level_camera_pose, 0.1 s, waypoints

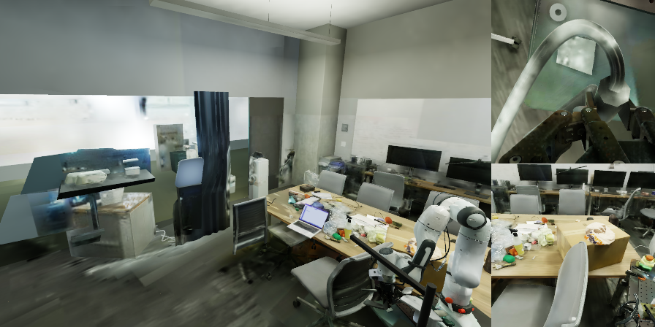R 829 1147 1090, 14 99 -7, 35 -12 -93, 29. Camera 1215, 0 26 97, 100 0 0
R707787523514599493535488407029

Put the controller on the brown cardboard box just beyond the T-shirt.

R707768527511599492525490404000
